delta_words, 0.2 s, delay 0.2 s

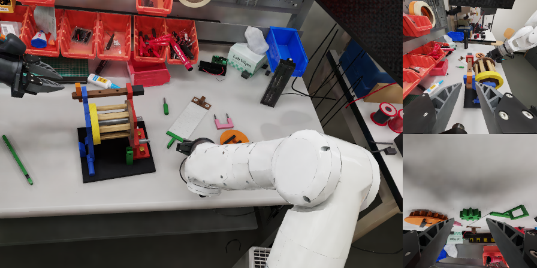R 156 825 584, 8 71 70, -99 0 11, 61. L -228 633 580, 83 50 23, 28 -3 -96, 26. Camera 858, 15 79 60, 98 -18 0

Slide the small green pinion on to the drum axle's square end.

R right 1 down 11 away 11 tipaway 0 open 1 L right 0 tipaway 0 close 1
